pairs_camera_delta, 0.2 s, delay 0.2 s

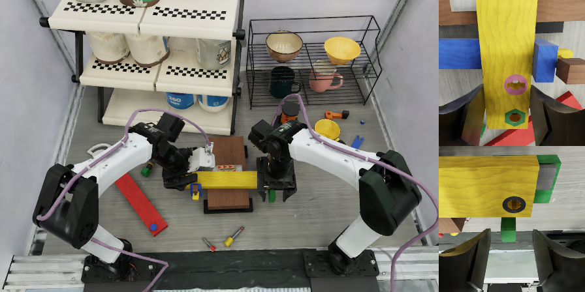R 157 143 925, 2 53 85, 100 1 -3, 52. L -106 100 964, 48 47 74, 0 84 -54, 50. Camera 953, -1 -53 -85

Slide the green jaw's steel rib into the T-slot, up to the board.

R: position x=-2 y=-8 z=+8 rotation rx=+0.0 ry=-2.4 rz=-3.2 grip=+1 | L: position x=+17 y=+1 z=-3 rotation rx=+0.2 ry=-0.3 rz=-2.7 grip=-42
